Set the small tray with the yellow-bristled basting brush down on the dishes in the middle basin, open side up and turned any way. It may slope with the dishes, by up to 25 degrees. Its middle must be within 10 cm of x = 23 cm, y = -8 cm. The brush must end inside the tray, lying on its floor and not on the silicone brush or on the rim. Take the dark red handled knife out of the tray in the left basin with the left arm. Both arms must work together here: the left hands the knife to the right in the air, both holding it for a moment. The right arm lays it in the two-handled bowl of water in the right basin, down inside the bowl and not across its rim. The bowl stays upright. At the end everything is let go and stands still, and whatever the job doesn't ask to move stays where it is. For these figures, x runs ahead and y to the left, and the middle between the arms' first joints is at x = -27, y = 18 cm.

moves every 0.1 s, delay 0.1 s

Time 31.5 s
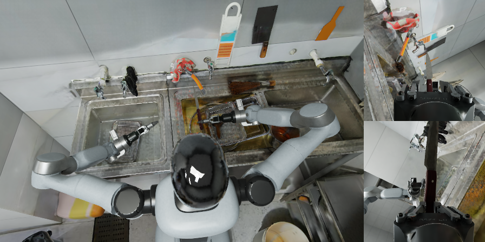C558 R515747399402520495515587546017e624671349 L459744398584481550508412453044e366690311

R535499504501504493490e519499470
R535499504501504493490e518501470
R535498506501504494490
R535499507501503494490
R536499509501504494490 Le501497504
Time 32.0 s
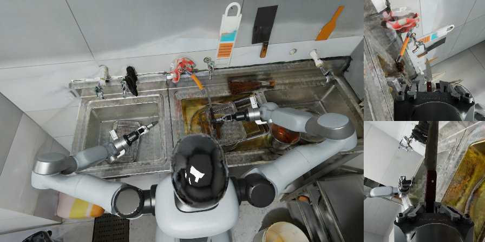C558 R533747401405532501528584546017e632669335 L459744398584481550508412453044e366690311

R535499510501504493490 Le502497504
R535500510501504493490
R535500511501504493490e499487491
R536500511501504493490e496483495
R535500512501503492490
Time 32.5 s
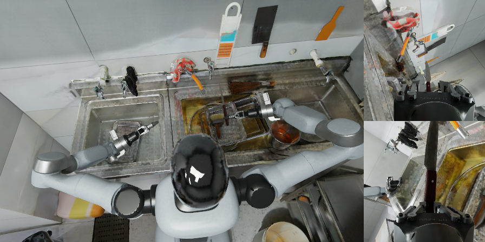C558 R551747406410543507541579545017e635666328 L459744398584481550508412453044e366690311

R535500512501504492490
R535501513501504493490
R535501513501504493490e490481505
R535501514501504493490e486477510
R535501514501503492490
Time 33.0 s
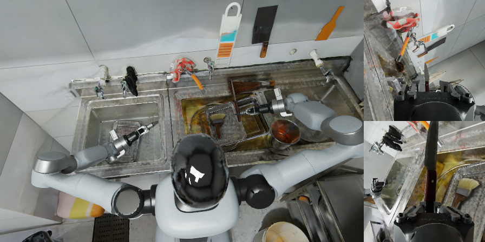C558 R568748412417554514554572543017e632659327 L459744398584481550508412453044e366690312

R535501514501504492490
R535502514500504492490
R534501514501504492490e488486511
R535502513501504492490e486484513
R536503511500503491490
